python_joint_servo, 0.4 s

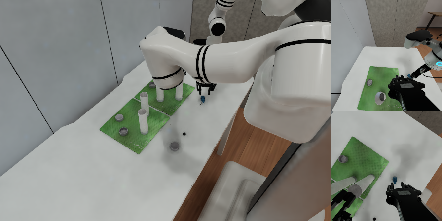R joints 107 95 -44 89 -14 9 85, 283 -163 62, 2 -2 -100, -82 -57 0, 35. L joints -72 -104 137 47 71 46 -123, 390 -115 155, 6 -63 -77, -100 -9 0, 13. Camera 22 571 747, 37 -57 -73, -84 -54 0
right.servo_j([1.864, 1.658, -0.774, 1.549, -0.246, 0.151, 1.481])
right.gripper.move(0.035)
left.servo_j([-1.258, -1.814, 2.393, 0.815, 1.239, 0.798, -2.153])
left.gripper.move(0.013)

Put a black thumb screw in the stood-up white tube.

right.servo_j([2.059, 2.043, -0.921, 1.496, -0.080, 0.066, 1.706])
right.gripper.move(0.036)
left.servo_j([-1.238, -1.829, 2.397, 0.813, 1.245, 0.775, -2.140])
left.gripper.move(0.028)
